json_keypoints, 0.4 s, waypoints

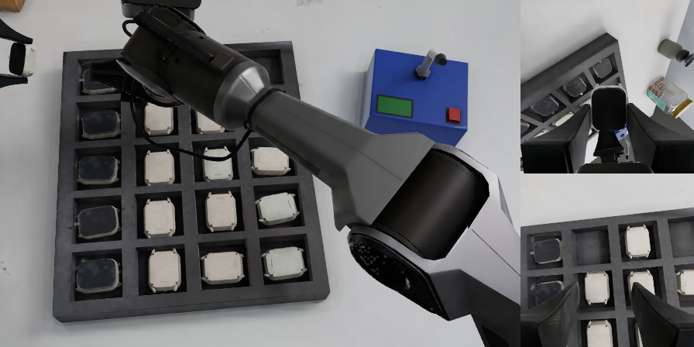R 390 79 104, 42 9 -90, 0 -99 -10, 52. L 387 246 159, 39 -51 -77, 83 -16 53, 37. Camera -10 0 724, 41 -5 -91, -1 -100 5
{"right": {"points": [338.8, 67.7, 212.3, 389.8, 114.5, 107.9, 389.6, 42.8, 100.5]}, "left": {"points": [340.1, 307.4, 251.2, 410.8, 241.7, 174.4, 363.3, 250.7, 144.2]}}

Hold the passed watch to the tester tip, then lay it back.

{"right": {"points": [347.4, -76.7, 264.0, 372.5, -1.6, 166.7, 339.4, -60.7, 139.9]}, "left": {"points": [348.0, 241.2, 257.9, 410.3, 158.0, 193.7, 373.1, 163.5, 166.9]}}
